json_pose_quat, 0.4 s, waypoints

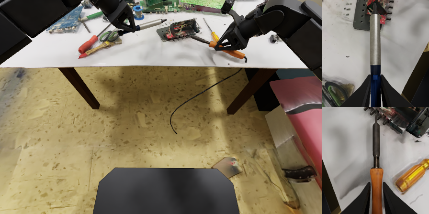R 665 -180 30, 28 53 -80, 89 -46 0, 19. L 679 124 86, 27 -43 -86, -86 -52 -1, 15. Base. Camera 215 24 365, 50 0 -87, 1 -100 0
{"right": {"position": [0.665, -0.180, 0.030], "rotation": [0.161, -0.812, -0.492, -0.270], "gripper": 0.019}, "left": {"position": [0.679, 0.124, 0.086], "rotation": [0.126, 0.839, -0.475, 0.234], "gripper": 0.015}, "base": [0.000, 0.000, 0.000]}

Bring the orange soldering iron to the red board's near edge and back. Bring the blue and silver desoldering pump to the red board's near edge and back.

{"right": {"position": [0.645, -0.215, 0.028], "rotation": [0.174, -0.783, -0.537, -0.262], "gripper": 0.000}, "left": {"position": [0.674, 0.144, 0.092], "rotation": [0.074, 0.920, -0.282, 0.263], "gripper": 0.000}}
